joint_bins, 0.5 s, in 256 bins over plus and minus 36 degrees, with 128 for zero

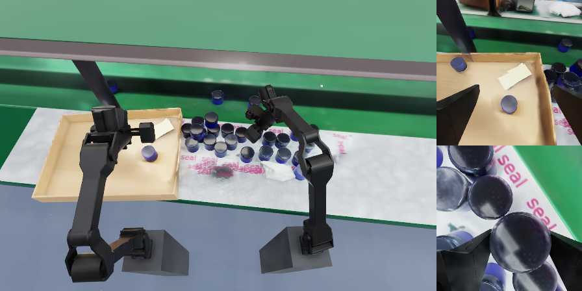R joints 15 127 106 -53 -12 -32, 465 -146 73, 20 26 -94, 75 -66 -2, 53. L joints 0 69 73 -45 -1 0, 346 311 290, 76 2 -65, 3 -100 -1, 86. Camera -110 16 959, 49 0 -87, -2 -100 -2

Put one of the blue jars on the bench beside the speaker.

130 123 138 118 135 148 127 128 128 128 128 128 128 255
